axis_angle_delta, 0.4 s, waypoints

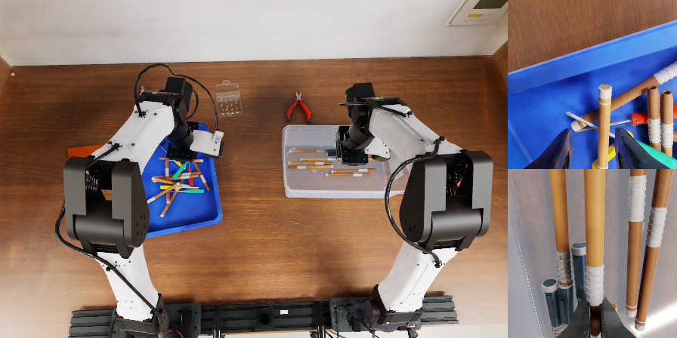R 390 -232 39, 3 1 -100, -100 5 -3, 8. L 410 183 50, 4 -6 -100, -99 14 -5, 29. Camera 67 30 794, 37 -2 -93, -3 -100 1

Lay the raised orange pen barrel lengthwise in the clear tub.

right position: -0.5 0.0 -1.4; rotation: -0.25 0.97 0.00 1.8; gripper: 0.0
left position: -0.6 -0.4 -2.4; rotation: -0.21 0.98 0.00 3.8; gripper: 2.9
